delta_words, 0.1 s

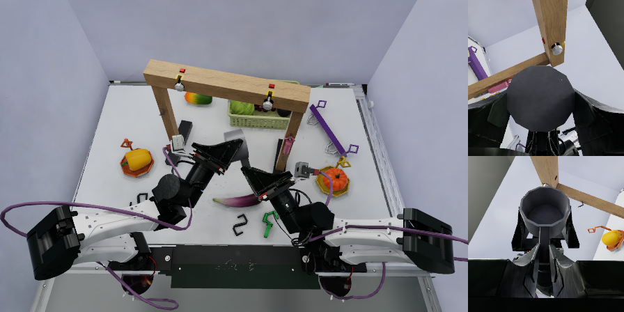R 44 640 337, -52 -38 77, -6 91 41, 14. L 11 612 396, 50 -34 79, 4 -91 -41, 78. Camera 944, 1 86 51, 100 -1 0

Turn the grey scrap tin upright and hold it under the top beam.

R right 0 tipaway 0 close 14 L tipaway 0 open 12
